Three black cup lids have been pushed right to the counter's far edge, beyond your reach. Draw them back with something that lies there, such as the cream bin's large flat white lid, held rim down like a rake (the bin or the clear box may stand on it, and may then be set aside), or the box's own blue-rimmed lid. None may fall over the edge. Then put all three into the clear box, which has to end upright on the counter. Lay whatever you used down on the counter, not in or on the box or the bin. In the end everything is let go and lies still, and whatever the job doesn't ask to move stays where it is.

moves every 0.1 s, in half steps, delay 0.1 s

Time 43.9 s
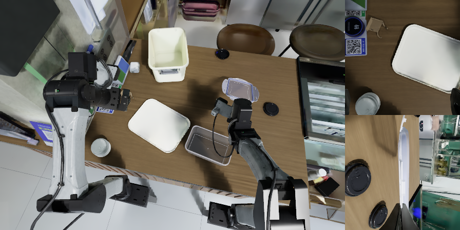C564 R564681353526547584516412544002 L444645338511587547598500479098

R477498559508490492500
R475490569512488491500
R472488585514486491500
R473494561508488492500
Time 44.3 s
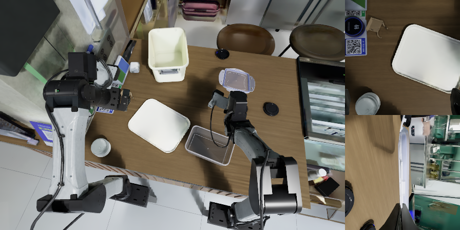C564 R562681364525541587512409539002 L444645338511587547598500479098

R471496561508488492500
R467492572512486491500
R466490586514484491500
R469496562510486492500
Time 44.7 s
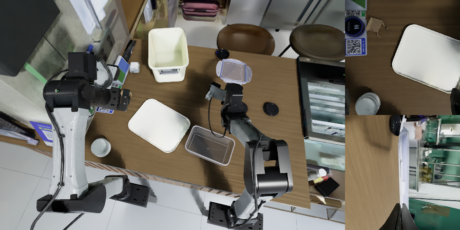C564 R560682376524535590509406534002 L444645338511587547598500479098

R469498562508486494500
R469496572510486494500
R470496588512486493500
R473500563508486494500
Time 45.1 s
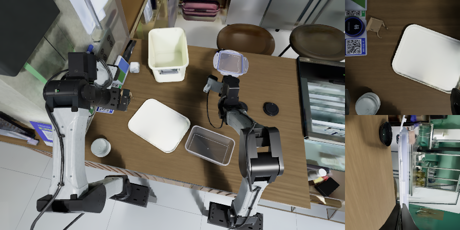C564 R558682388522530593507405529002 L444645338511587547598500479098

R479506561504488494500
R487504569504490494500
R492506584504490496500
R493510560500492496500
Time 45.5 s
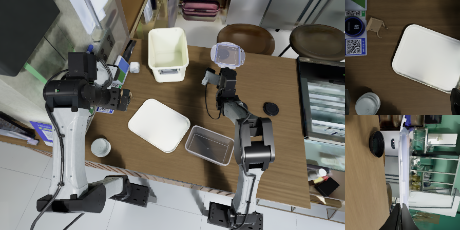C564 R557683400519527594505404527002 L444645338511587547598500479098

R495514552498492496500
R502510550500494496500
R505506552502494496500
R508510544500494496500
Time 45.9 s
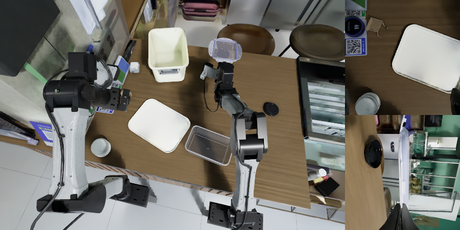C564 R556685409518527595505404526002 L444645338511587547598500479098

R508510536498494496500
R505508530498494496500
R503504524500494496500
R503504522500496496500
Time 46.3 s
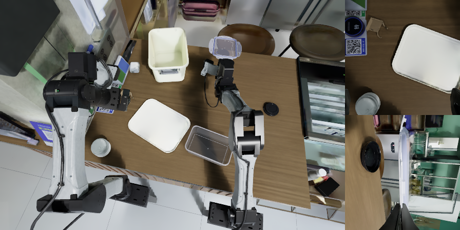C564 R558687414518527595505404527002 L444645338511587547598500479098

R503506520500496496500
R505508520498496496500
R507510520498496496500
R507508514500496496500
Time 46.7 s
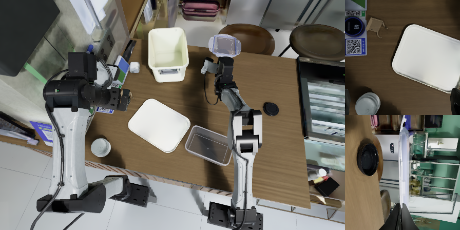C564 R558687417518528594504404527002 L444645338511587547598500479098

R504506508500496496500
R502504504498494496500
R500502504500494496500
R500502504500496496500
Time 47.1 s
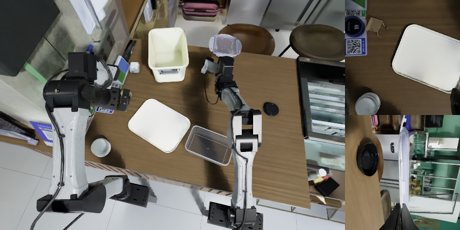C564 R558688418518528594504404527002 L444645338511587547598500479098

R502502504500496496500
R502502504
hold
hold
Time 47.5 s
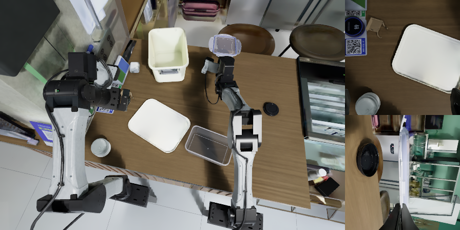C564 R559688418517528595503404528002 L444645338511587547598500479098

hold
hold
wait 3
R498504500496500500500
R498508498492502502500
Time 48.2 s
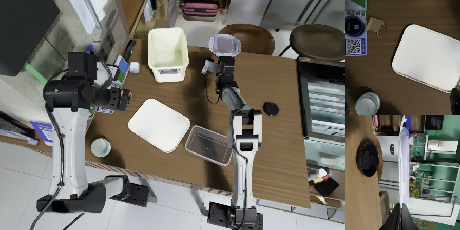C564 R559688418516528595502404528002 L444645338511587547598500479098

R496518494482504503500
R496526492476506505500
R491526486474506507500
R491526482476508509500
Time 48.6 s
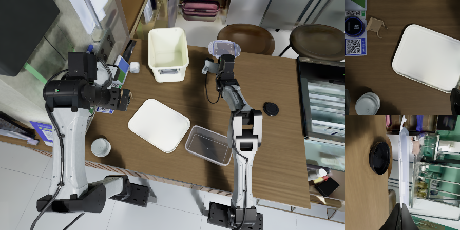C564 R559692417516541590503409541002 L444645338511587547598500479098

R491520472476508509500
R490512464478508509500
R486504451476508509500
R481482443478506509500
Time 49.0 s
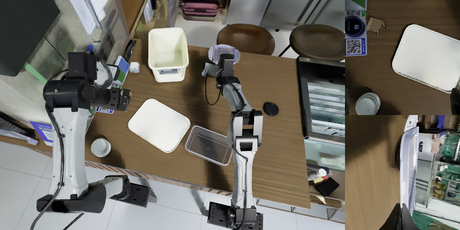C564 R559699412517556581507417555002 L444645338511587547598500479098

R477454429478506509500
R472426421480504509500
R468414415482504509500
R468416413483504511500
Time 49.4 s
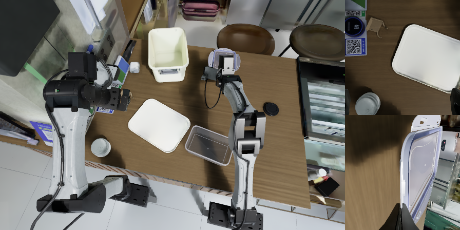C564 R557695400516569570510428569002 L444645338511587547598500479098

R466432410482502509500
R465446408484502509500
R470460425488502507500
R468468421492502506500
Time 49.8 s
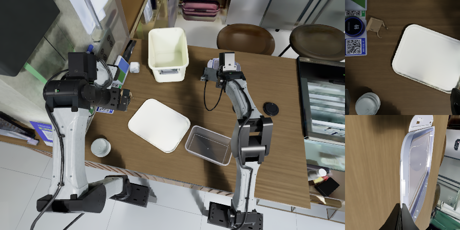C564 R554688389515576563512436575002 L444645338511587547598500479098

R468474411494502506500
R467476403494502504500
R467470403
R469470401
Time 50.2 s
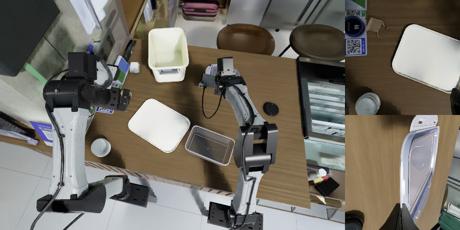C564 R550686377513579560513439578002 L444645338511587547598500479098

R471476397500502504500
R473478397
R475482397498504502500
R477484397
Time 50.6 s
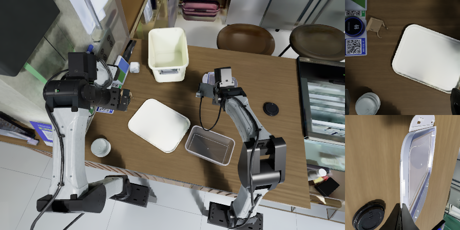C564 R546684362511580559513440579002 L444645338511587547598500479098

R479486397
R481490395
R481492399504506498500
R483494399510506498500
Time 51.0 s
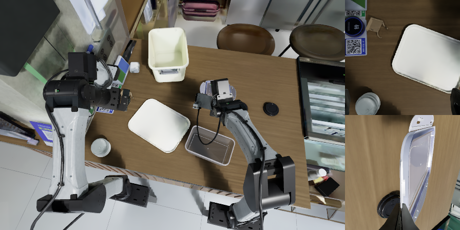C564 R542683348511580559513440579002 L444645338511587547598500479098

R485496399514506495500
R492498416510506496500
R501496442516508495500
R506496464522508493500
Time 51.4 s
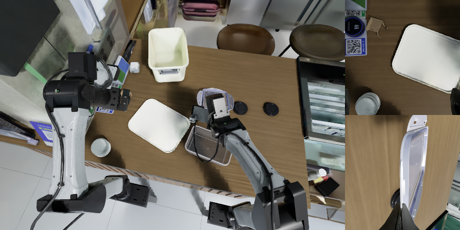C564 R539681338511574566512433573002 L444645338511587547598500479098

R513494487528508491500
R519490511531506488500
R530496535525506487500
R536508544517504485500
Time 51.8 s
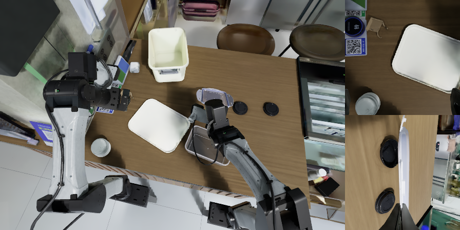C564 R538677343513557581513418556002 L444645338511587547598500479098

R536522544509504486500
R548530542501504486500
R554520545502502490500
R559508555504500492500
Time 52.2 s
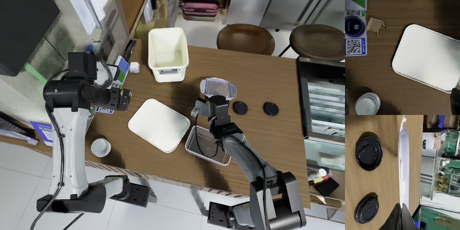C564 R545681353518553583510415552002 L444645338511587547598500479098

R536498538504498496500
R538498532
R546500534
R562500543
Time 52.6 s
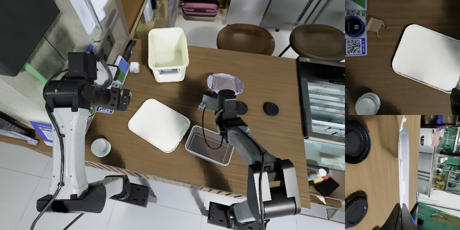C564 R553682361518551584509414550002 L444645338511587547598500479098

R548502532
R544502532500494498500
R546500538502492498500
R560500545502494500500
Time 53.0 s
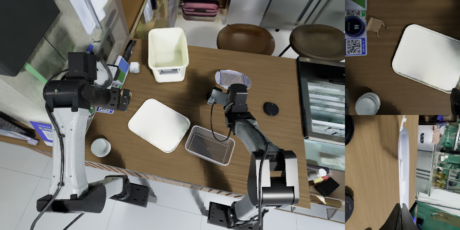C564 R563683367519551584509414550002 L444645338511587547598500479098

R546502532
R544502532
R544502536500494500500
R558504543
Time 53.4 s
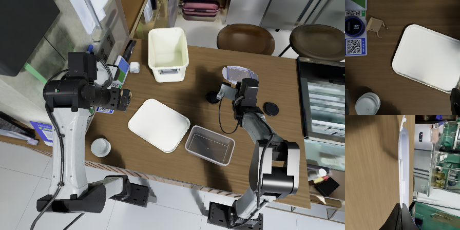C564 R573683375519550585509413549002 L444645338511587547598500479098

R545506528
R540518530492494500500
R536526538486494503500
R530524535488494503500
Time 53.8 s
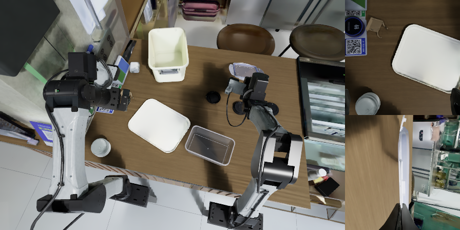C564 R582686381518553583510415552002 L444645338511587547598500479098

R521540529476496505500
R511556529464496508500
R506570532458498510500
R503580524456498510500
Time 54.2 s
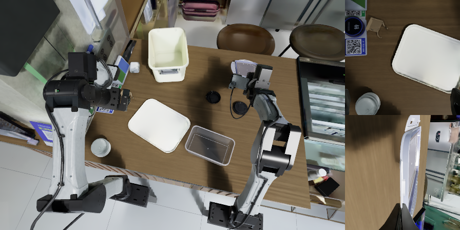C564 R586693387515568572512427567002 L444645338511587547598500479098

R500584508456498510500
R498584498458498510500
R498574492462500510500
R498566490468500508500
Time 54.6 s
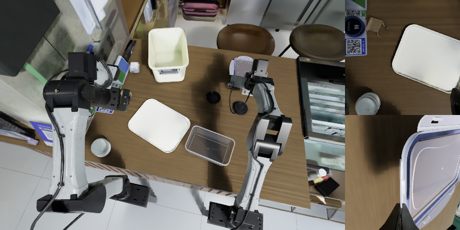C564 R586706388511585551516448584002 L444645338511588547598500479098

R498542492480500505500
R498524492488500503500
R498510492494500502524
R498508492496500502524
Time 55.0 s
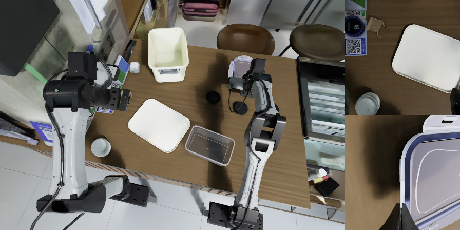C564 R586710388509589545516454587010 L444645338511588547598500479098

R498510490494500502515
R497512488494500502500
R497512488494500502500
R497514486494500502500
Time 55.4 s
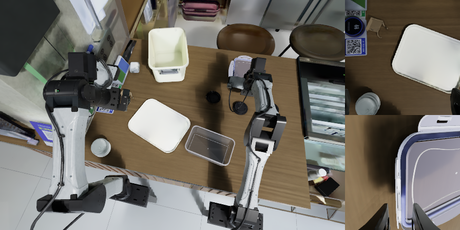C564 R586710388509588546516453587024 L444645338511588547598500479098

R497490486496500502500
R497462486500500500500
R497436482500502502506
R495408478502504502506
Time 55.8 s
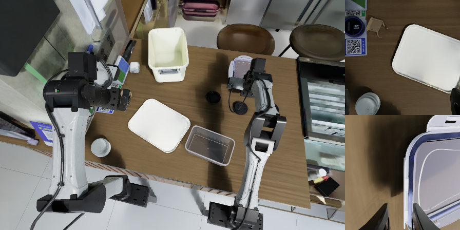C564 R585711385508591541517459589027 L444645338511588547598500479098

R495394474506512508515
R495386474511522514513
R492402462507532522519
R489434446497538528514
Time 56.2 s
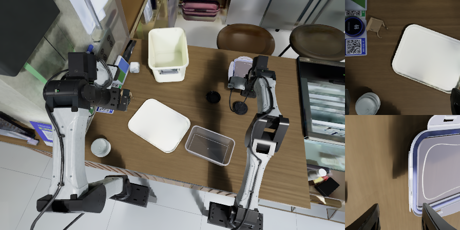C564 R584702380506592538525462589049 L444645338511588547598500479098

R487464437491542530519
R485474435490544533513
R483472435490544533519
R483462439494546532514
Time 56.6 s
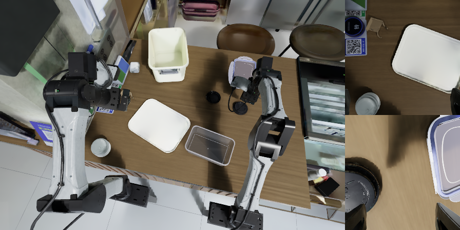C564 R582702370499596528547476585074 L444645338511588547598500479098

R483466447493542530518
R484474453493536526512
R484484461493530522506
R486484469495522516500
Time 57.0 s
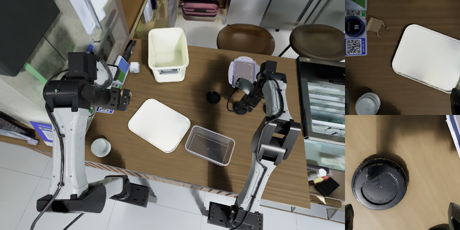C564 R581702363491597523564488576092 L444645338511588547598500479098

R487482477497522514507
R489478481499522514507
R489480481499522514500
R489480479497522514500
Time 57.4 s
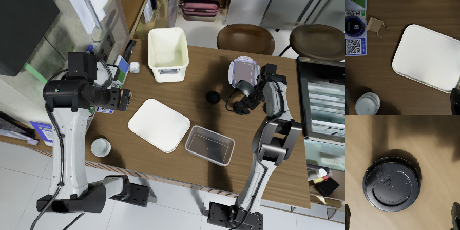C564 R579704361487597520571496570098 L444645338511588547598500479098

R491476484498516510500
R492478490500514508500
R492484494500512508500
R492484494500510506500
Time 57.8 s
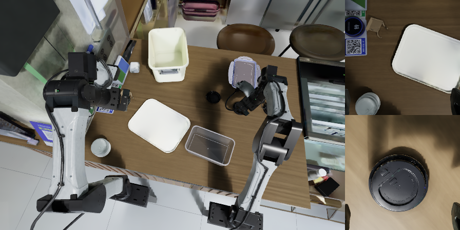C564 R578704360484597518576500565098 L444645338511588547598500479098

R494484494500508504500
R496484494500506504500
R496484494
R496484496
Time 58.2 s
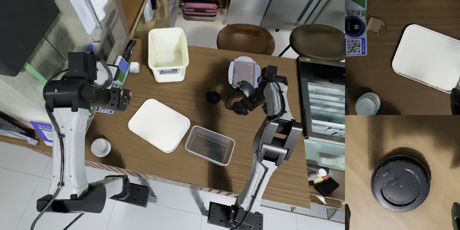C564 R578704359483597518577501564098 L444645338511588547598500479098

R496484496
R498484496
R498486496
R498486496
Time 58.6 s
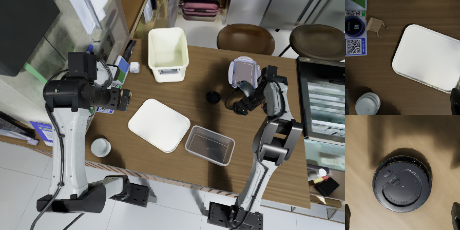C564 R578704359482597518578502563098 L444645338511588547598500479098

R500488498
R500490500
hold
hold
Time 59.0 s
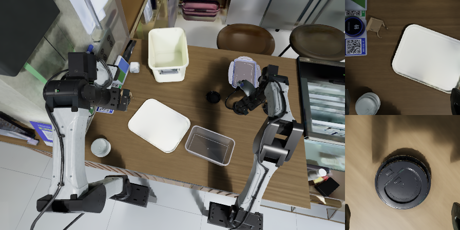C564 R578702359483597519578502563098 L444645338511588547598500479098

hold
R500506500
R500512502
R498526504
R496536508
R496548510
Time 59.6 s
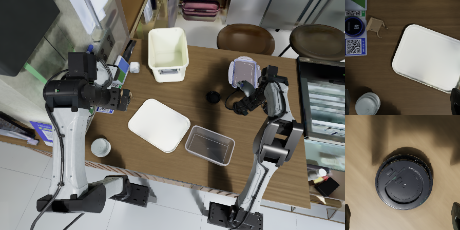C564 R578704359483597520578501562098 L444645338511588547598500479098

R492558508
R490560506
R488566503494500500500
R488566501492500500500
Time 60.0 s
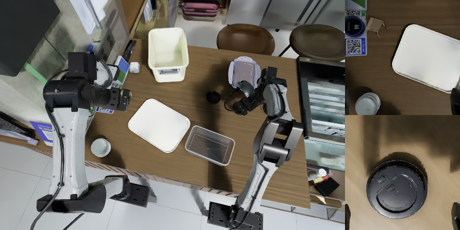C564 R578706361484596523579498562098 L444645338511588547598500479098

R488564497490498502500
R490558498490498500500
R490558496490498500500
R490554496490498500495
